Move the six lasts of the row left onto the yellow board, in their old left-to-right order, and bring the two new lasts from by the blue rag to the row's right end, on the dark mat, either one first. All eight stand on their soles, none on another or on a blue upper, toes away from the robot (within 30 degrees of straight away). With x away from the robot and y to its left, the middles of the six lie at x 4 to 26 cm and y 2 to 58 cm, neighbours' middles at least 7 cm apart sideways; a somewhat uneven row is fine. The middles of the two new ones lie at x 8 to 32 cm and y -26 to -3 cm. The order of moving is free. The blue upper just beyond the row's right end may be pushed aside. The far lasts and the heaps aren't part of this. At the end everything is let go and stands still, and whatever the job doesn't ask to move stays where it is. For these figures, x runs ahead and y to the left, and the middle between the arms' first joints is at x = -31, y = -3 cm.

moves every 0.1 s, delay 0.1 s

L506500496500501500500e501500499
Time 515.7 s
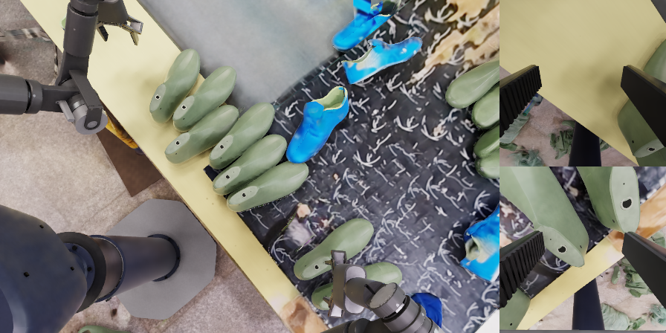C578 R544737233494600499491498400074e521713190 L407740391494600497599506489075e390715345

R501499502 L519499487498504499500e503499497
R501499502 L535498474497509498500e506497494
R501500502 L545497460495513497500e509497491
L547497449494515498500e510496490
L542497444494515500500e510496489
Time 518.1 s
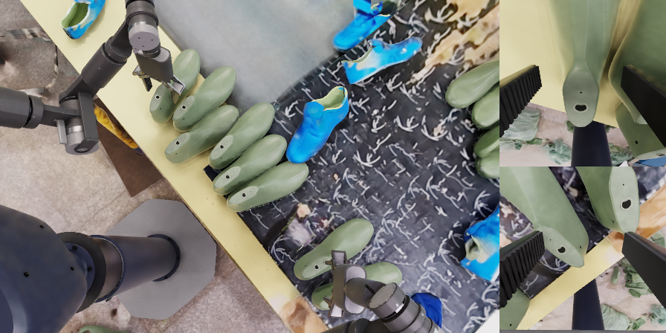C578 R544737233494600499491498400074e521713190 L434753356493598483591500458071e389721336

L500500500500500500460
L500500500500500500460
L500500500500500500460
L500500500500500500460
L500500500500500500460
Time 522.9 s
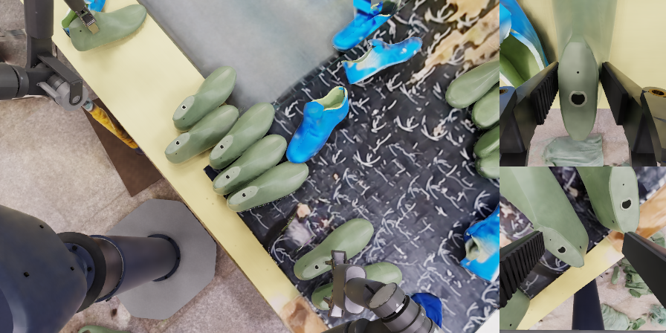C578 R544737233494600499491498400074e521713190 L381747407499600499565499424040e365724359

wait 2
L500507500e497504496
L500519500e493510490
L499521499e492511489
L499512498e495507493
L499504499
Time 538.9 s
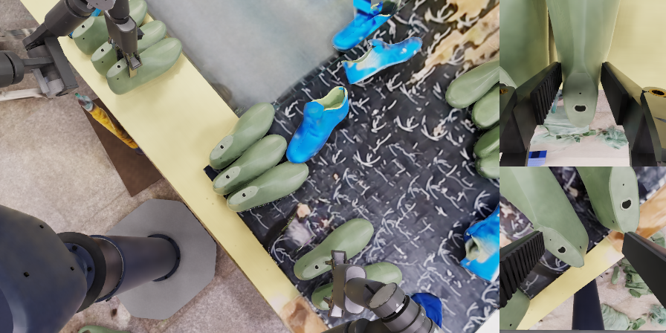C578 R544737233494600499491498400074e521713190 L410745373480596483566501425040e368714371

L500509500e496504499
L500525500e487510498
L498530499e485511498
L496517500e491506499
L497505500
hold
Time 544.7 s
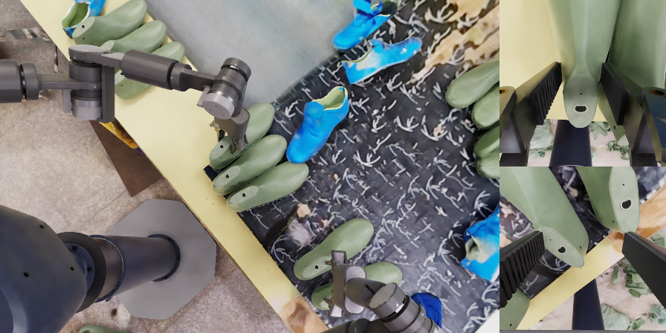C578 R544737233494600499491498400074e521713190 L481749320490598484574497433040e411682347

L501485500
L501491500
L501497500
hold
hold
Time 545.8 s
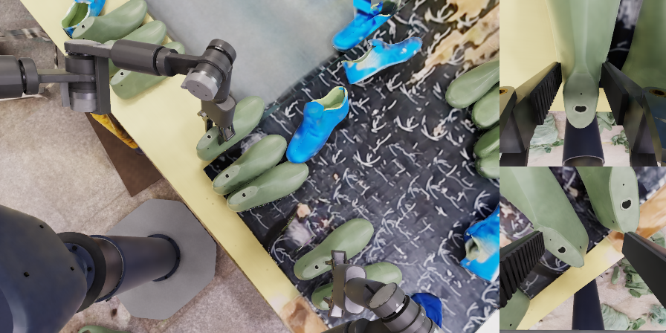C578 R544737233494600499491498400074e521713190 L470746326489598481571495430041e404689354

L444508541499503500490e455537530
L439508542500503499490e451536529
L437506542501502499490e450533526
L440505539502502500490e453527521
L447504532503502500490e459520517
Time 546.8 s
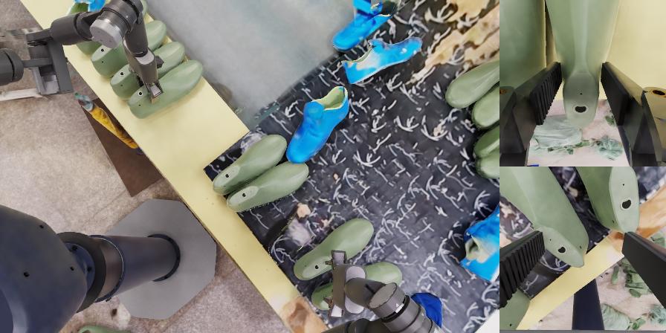C578 R544737233494600499491498400074e521713190 L425749356487598486566497425041e370712372

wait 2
L500504500e498502500
L499511499e494506499
L498513498e493507498
L498507498e496504499
L499502499
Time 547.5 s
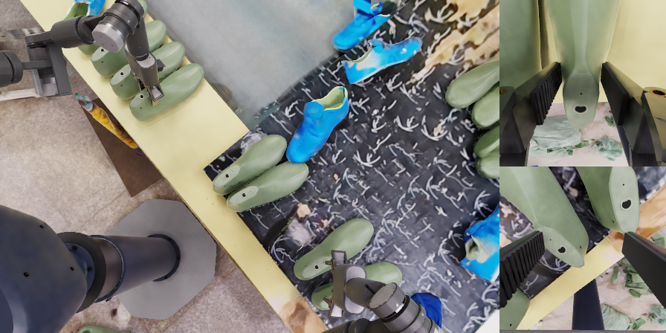C578 R544737233494600499491498400074e521713190 L425752355488598485566497425041e369713372

hold
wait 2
L500499500501500500522
L500499500501500500522
L500493500500500499521
L500488500500500500509
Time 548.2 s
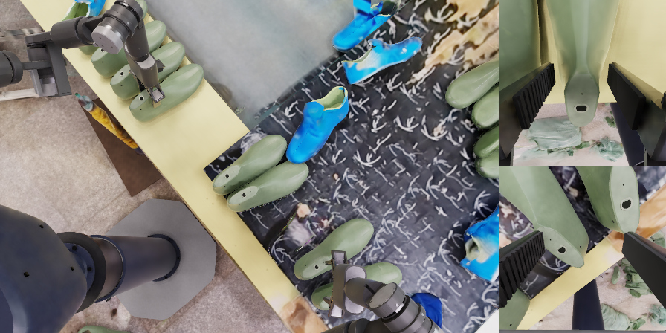C578 R544737233494600499491498400074e521713190 L425752354488598486565497424057e369713372

L500485500
L501485501
L501485501
L501485500
L501485500
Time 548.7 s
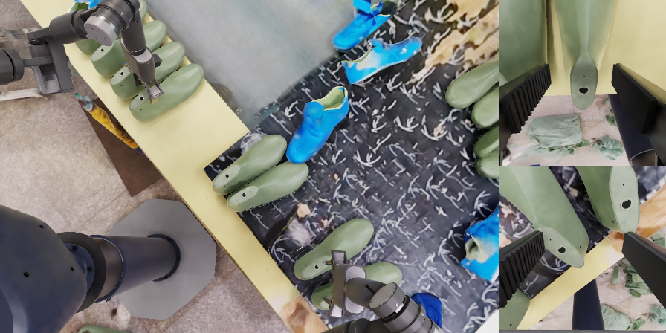C578 R544737233494600499491498400074e521713190 L425746355488598486565497424061e372710373

L501489500
L501495500
hold
hold
hold
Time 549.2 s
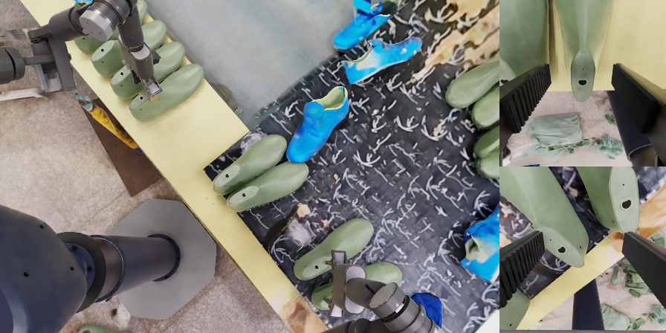C578 R544737233494600499491498400074e521713190 L425742355488598486565497424061e375708373

L507499496500500499500e504498499
L523498482499501499500e516492495
L543497465498503498500e531484489
L560495449498504497500e543475483
L569492438499504497500e551467476
L571490432501504496500e555460470
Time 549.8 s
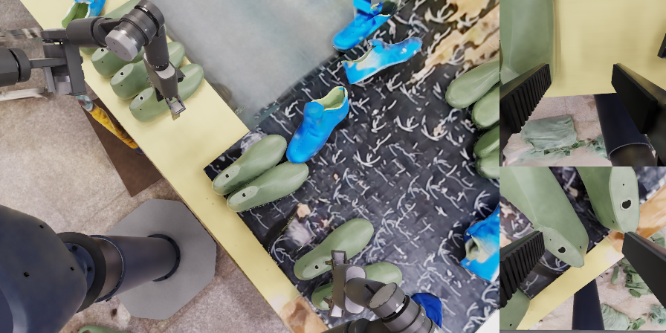C578 R544737233494600499491498400074e521713190 L441741342491598483563493423061e384703369

L569490430503504495500e553455466
L564490435505503495500e548452463
L556490444507502495500e541453462
L547491455507501494500e532459465
L535493467506501495500e522468472
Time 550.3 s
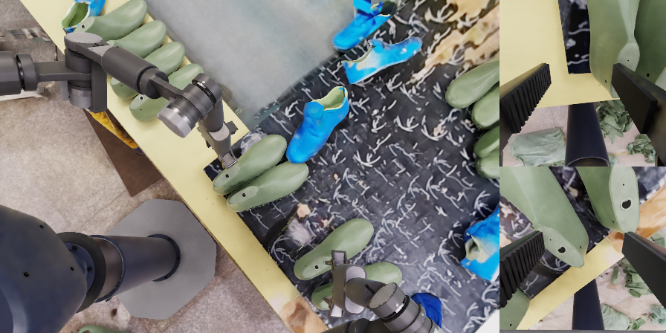C578 R544737233494600499491498400074e521713190 L478737307500599490559492420061e410680352

L520495481504500497500e512480482
L508497493e505492493
L502499499
hold
hold
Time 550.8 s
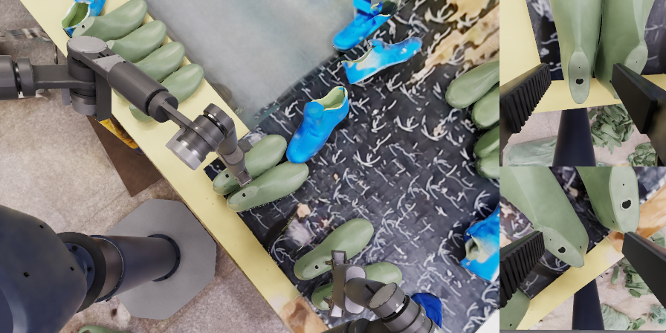C578 R544737233494600499491498400074e521713190 L486735300503600494559493419061e416673344

hold
L501515501e498509501
L501542501500499500500e494523501
L498549500e493527500
L496528500e495516500
L498508500
hold
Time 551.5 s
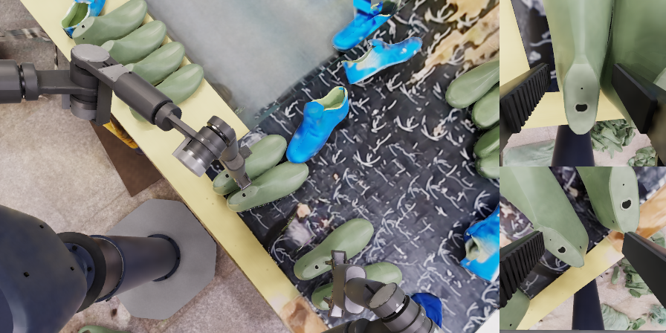C578 R544737233494600499491498400074e521713190 L486750300503600494560493420061e414679344

hold
hold
L500500500500499500460
L500500500500499500460
L500500500500500500460
L500500500500500500461
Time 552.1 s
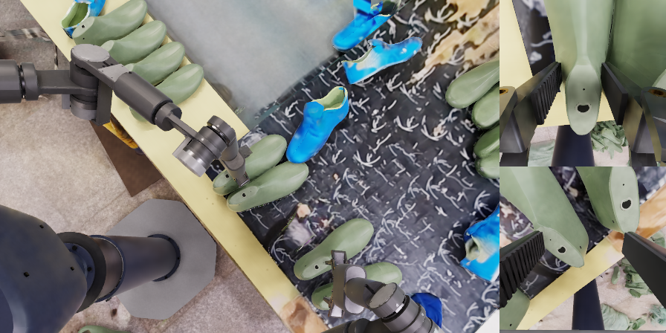C578 R544737233494600499491498400074e521713190 L486750300503600495560494420040e414679344

L500500500500500500461
L500500500500500500461
L500493500
L500487500
L501485500e501507492
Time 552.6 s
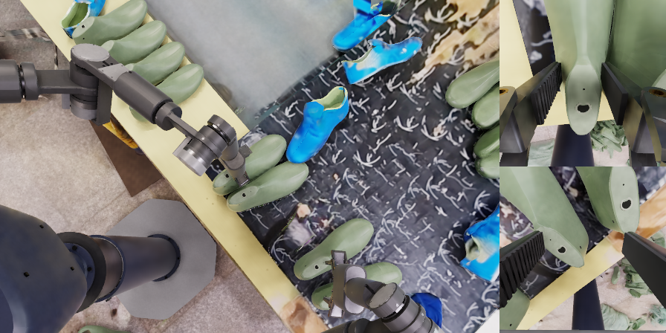C578 R544737233494600499491498400074e521713190 L486749300503600494561494421040e414679344

L501491500e500514489
L500498494
L499500496
hold
hold
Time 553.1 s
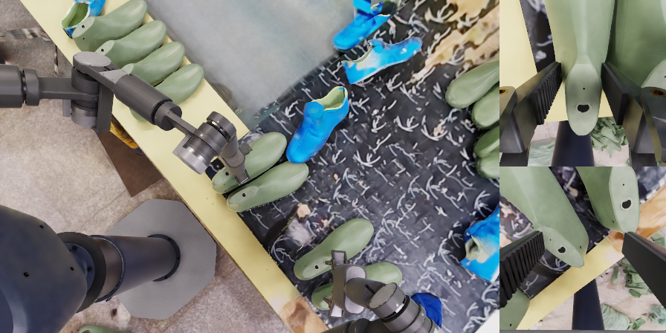C578 R544737233494600499491498400074e521713190 L486746301503600495561494421040e413682342

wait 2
L499500504e498502505
L494501515500499499490e492504517
L485503529500498498490e483508534
L475505543500497498490e474509548
L466506550500497499490e466508556
L456506554e459506559
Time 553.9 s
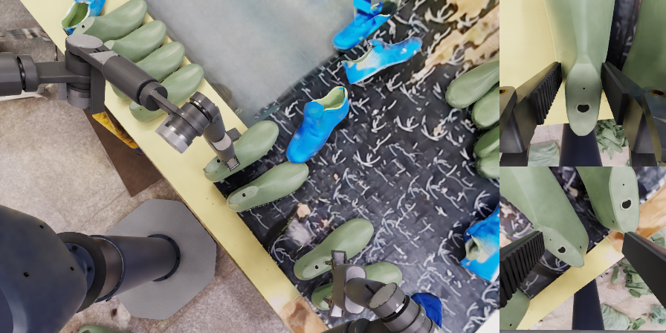C578 R544737233494600499491498400074e521713190 L478746311506600494562492422040e406684355

L447505553501498500490e452503559
L441503548e448500556
L440502542501498501490e449497549
L444501533501498502490e454495540
L455500524e464494529
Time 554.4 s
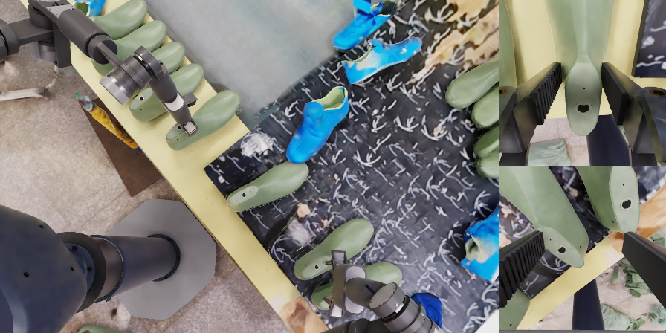C578 R544737233494600499491498400074e521713190 L453747332505600494564492423040e385685380

L472500515500500501490e477496517
L488500507e490498507
L497500502
hold
hold
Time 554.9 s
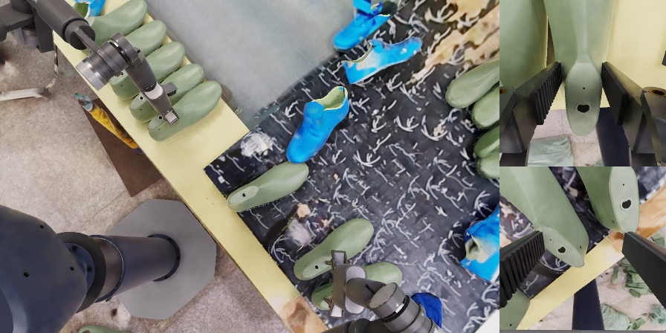C578 R544737233494600499491498400074e521713190 L440747338504600494565494424040e374684389

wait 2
L500506500e500506498
L500519500e497517495
L499522499e496520494
L498513499e498511496
L499504499
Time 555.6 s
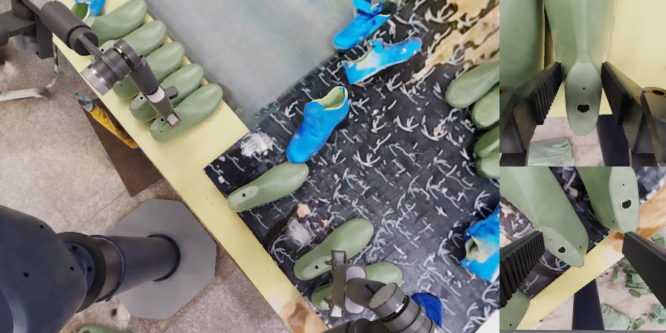C578 R544737233494600499491498400074e521713190 L440753339504600495564494424040e373688387

hold
hold
hold
L500500500500499501523
L500499500500499500523
L500493500500500500522e502516490
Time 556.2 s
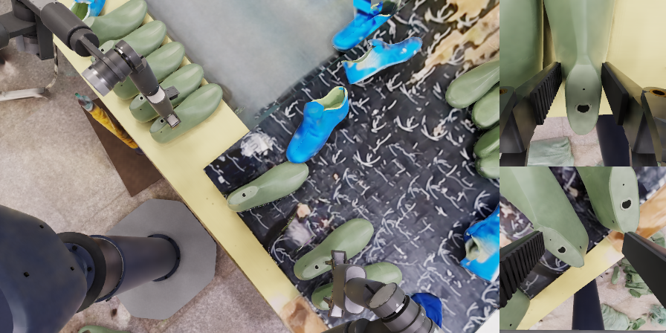C578 R544737233494600499491498400074e521713190 L440753338504600495565494424047e373688387

L499488500500500500508e505515489
L501487495
L501484501e505483505
L500484504e504484504
L500485502e504484504
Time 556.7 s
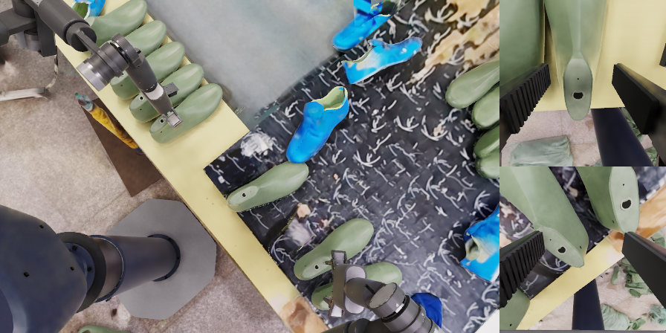C578 R544737233494600499491498400074e521713190 L441747338504600494565493424062e375685388

L500488503e503489502
L501493501e503498499
L500498500e502503497
Le502505497
Le501505497
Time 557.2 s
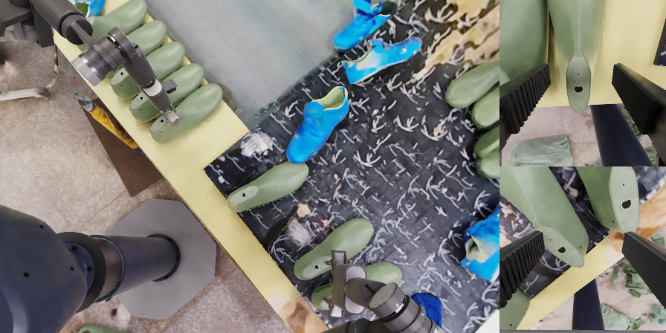C578 R544737233494600499491498400074e521713190 L441743338504600494565493424062e374679390

L496497512501500501500e495500503
L485490542501500504500e481500511
L471483572501499506500e464500518
L459478586500498507500e455499521
L455479576499498506500e456498518
L467485550498498504500e469498512
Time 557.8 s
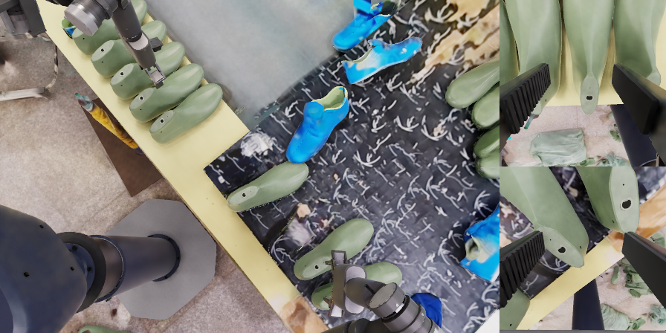C578 R544737233494600499491498400074e521713190 L428735366496600496564499423062e363679396

L485494521e487499505
L497498505
hold
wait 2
R496500508500498500500e499499504
R486500528501493500500e496497515
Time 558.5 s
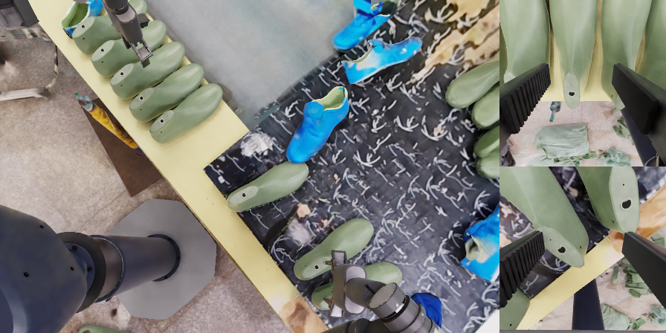C578 R544737233494600499491498400074e521713190 L421732376493600494565500424062e356678399

R471500553503487500500e491494529
R455499572503481500500e487490540
R442497581503477500500e484485547
R433494580503476498500e482481549
R430493571502478497500e481479546
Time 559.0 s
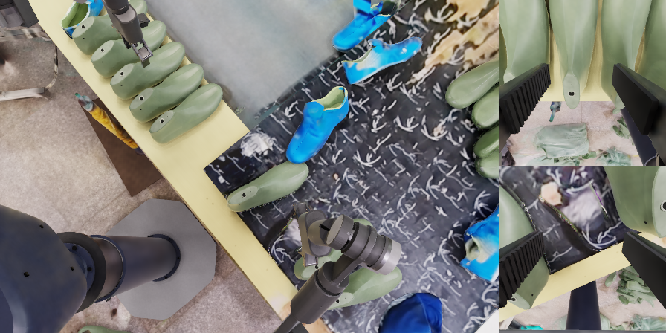C578 R523737264494600502520503402074e516709207 L421732376493600494565500424062e356678399

R434494558501480496500e482479540
R447495542501484496500e485482531
R467497524500491498500e490489519
R487499509500497499500e496495508
R497499502
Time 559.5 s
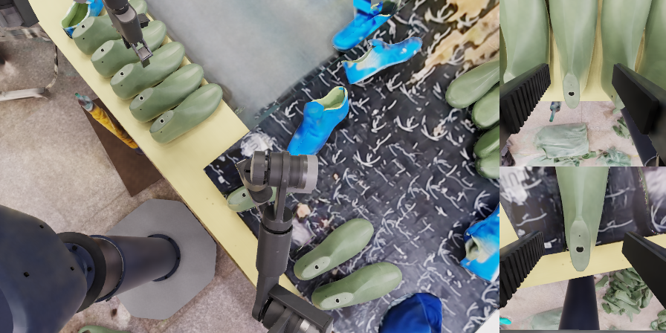C578 R499736286498600502545503411074e508701222 L421732376493600494565500424062e356678399

hold
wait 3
R500515501e498508495
R499543502e494522485
R497550499e493526482
R497529496e496514490
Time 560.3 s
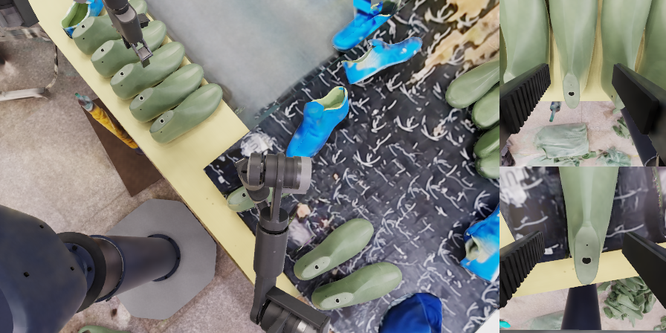C578 R498745288499600503545503411074e507704220 L421732376493600494565500424062e356678399

R499508498
hold
hold
hold
R500500500500500500460
R500500500500500500460
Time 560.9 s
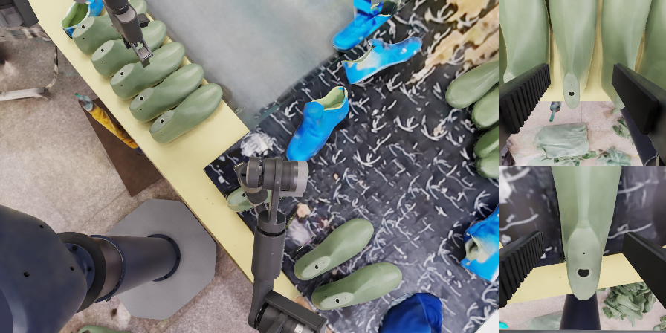C578 R497750287499600502545503411070e506708218 L421732376493600494565500424062e356678399

R501500500500500500460
R500500500500500500460
R500500500500500500461
R500500500500500500461
R500500500500500500461
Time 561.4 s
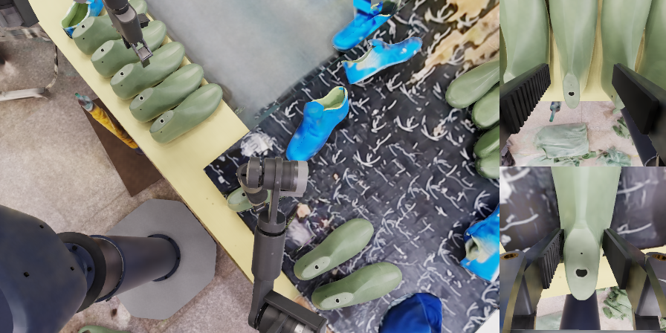C578 R497750287499600502545503411040e506708218 L422732376493600494565500424062e356678399

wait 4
R493488498e499497504
R480466491e496492512
R477461490e495490514
R488479498e497494508
R497495501
R500499500
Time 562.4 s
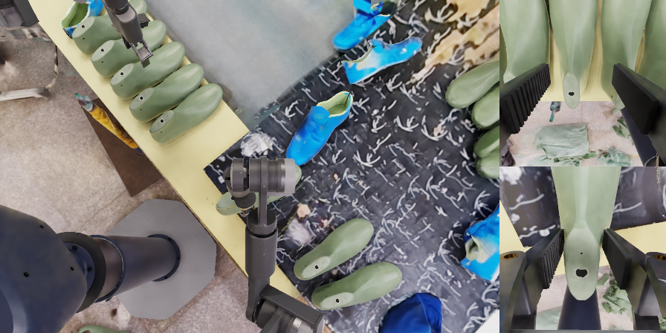C578 R491739283499600502545502411040e505705222 L421732376493600494565500424062e356678399

hold
hold
R496500506500499501490e499497504
R483501521500496502490e494491512
R468503537500492502490e489482523
R455504548501488502490e484474531
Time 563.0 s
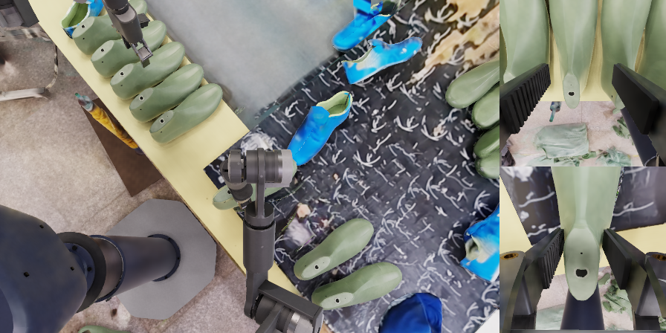C578 R486740289497600502548503412040e503702225 L421732376493600494565500424062e356678399

R449506552500488501490e479468535
R449509550499489500490e476465536
R454510544500491498490e475465532
R464511536500494497490e476468526
R475509527500495497490e480474520
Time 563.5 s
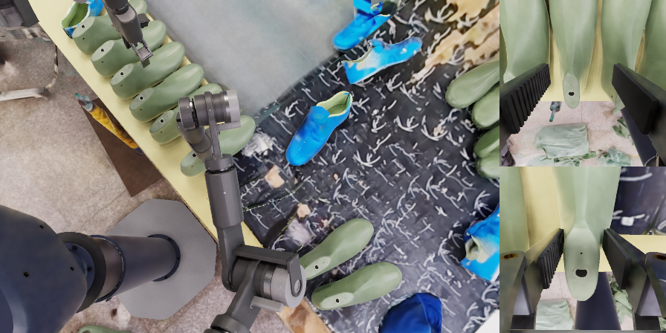C578 R463746314496600502563504423040e493688240 L422732376493600494565500424062e356678399

R487505516500497497490e487483512
R495501506e494493505
hold
hold
hold
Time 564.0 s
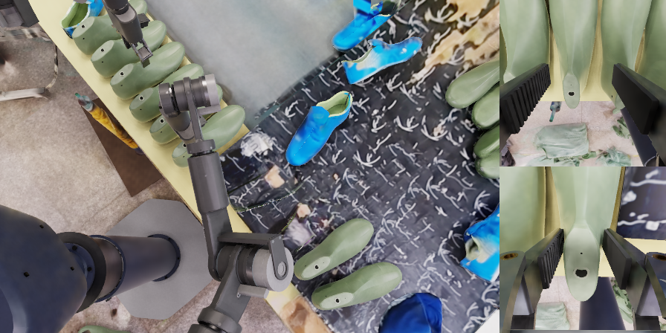C578 R458748319499600502566502425040e488682245 L422732376493600494565500424062e356678399

hold
R500506500e500503499
R501518501e500509497
R500521500500501500490e499511496
R500512498e500507497
R500504499
hold
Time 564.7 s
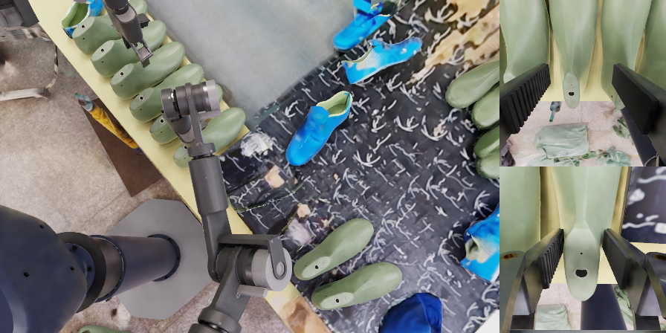C578 R457753320499600502565502424040e488684244 L422732376493600494565500424062e356678399

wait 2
R500500499500500500523
R500499499500500500523
R500493500500500500522
R500488500500500500509
R501485500
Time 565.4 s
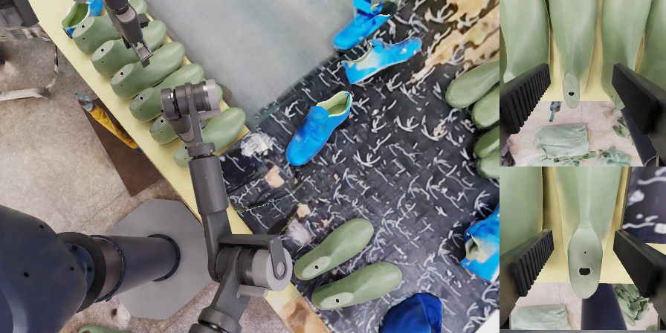C578 R457752320499600502565503424061e488683245 L421732376493600494565500424062e356678399

R500485501
R500485501e505486503
R500485500e506485502
R503488500
R502494501
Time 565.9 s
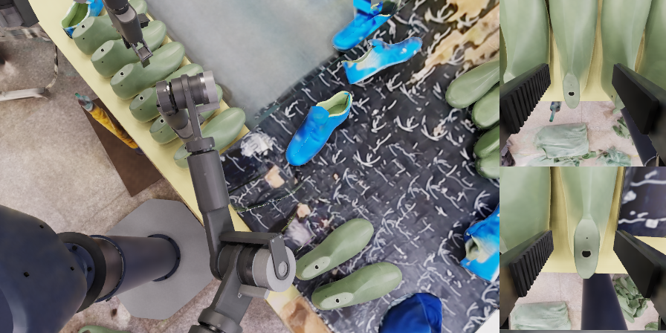C578 R457744320498600503566503425061e489678246 L421732376493600494565500424062e356678399

hold
hold
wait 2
R505499497500500501500e504503498
R518497490499499503500e513509491
R539495480498499505500e525518482
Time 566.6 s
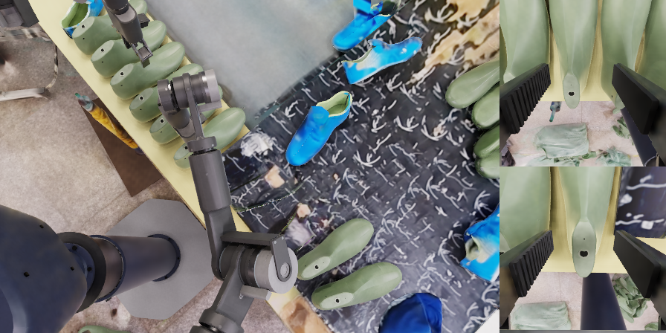C578 R459743319497600502566504425061e492679244 L422732376493600494565500424062e356678399

R560494468498500507500e535527471
R579495456499502507500e543533460
R594496441499504506500e546536449
R604497426499506503500e545535441
R606498412499508501500e542533435
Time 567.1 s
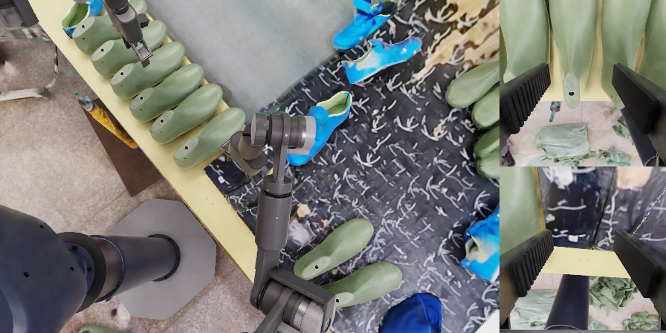C578 R490739301488599499567508426061e507690230 L422732376493600494565500424062e356678399

R599498403498509499500e537528433
R586497400497509497500e531521435
R568495408496508495500e524515443
R548495426496507496500e516509455
R527497455498504497500e509505472
